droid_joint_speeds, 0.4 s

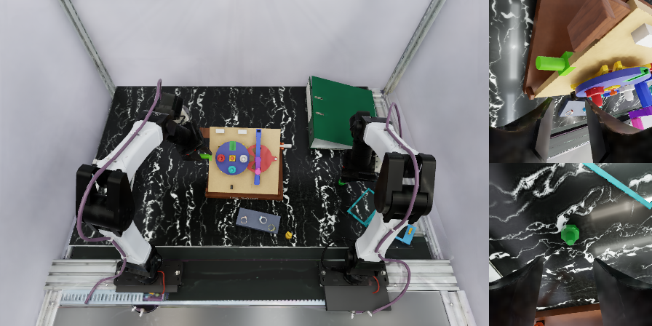R joints -4 103 72 -63 12 102, 314 -326 70, -7 -20 -98, -96 27 1, 56. L joints -13 97 77 -46 19 -38, 345 150 150, 31 -41 -86, 27 -83 49, 37. Camera -178 10 968, 51 1 -86, 0 -100 -1

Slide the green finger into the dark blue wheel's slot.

[-0.01, 0.00, -0.01, 0.01, -0.01, -0.01, 0.35, 0.18, -0.08, -0.33, 0.33, 0.24, 0.00, 0.57]
